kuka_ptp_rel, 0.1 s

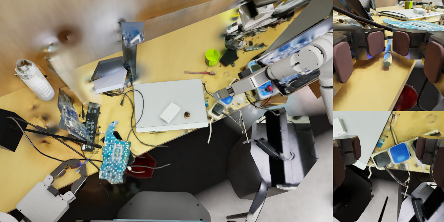R joints -25 57 56 -86 68 105 4, 597 -253 169, 24 29 -93, 52 -85 -14, 101. L joints 139 47 83 96 12 43 137, 313 337 25, 82 -55 -17, -56 -83 0, 13. Camera 73 -18 1241, 37 1 -93, 2 -100 0

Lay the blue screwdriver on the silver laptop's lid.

L: PTP_REL {A1 0.47, A2 0.00, A3 -0.31, A4 -0.21, A5 -0.18, A6 0.50, A7 0.16}
L: GRIP(12.8)
